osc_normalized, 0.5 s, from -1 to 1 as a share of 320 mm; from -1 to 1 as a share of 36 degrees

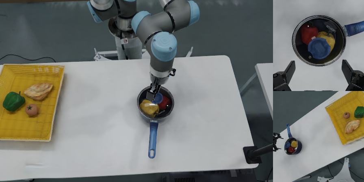R 437 395 203, 0 0 -100, 100 -2 0, 88. Camera 827 512 1011, -39 -21 -90, -47 88 -1

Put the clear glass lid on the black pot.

[0.000, -0.001, 0.003, 0.000, 0.000, 0.000, -1.00]
